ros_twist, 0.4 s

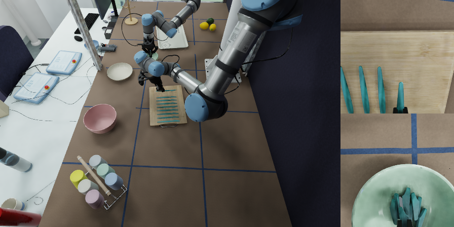R 576 -117 47, 0 0 -100, 100 -1 0, 10. L 455 274 62, -37 -4 -93, 10 -99 0, 9. Camera 375 1115 994, 2 -57 -82, -100 -3 0

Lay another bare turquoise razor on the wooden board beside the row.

right_twist: {linear: {x: 0.000, y: 0.000, z: 0.001}, angular: {x: 0.00, y: 0.00, z: 0.00}}
right_gripper: {position: 0.000}
left_twist: {linear: {x: 0.000, y: 0.003, z: 0.000}, angular: {x: 0.00, y: 0.00, z: 0.00}}
left_gripper: {position: 0.000}
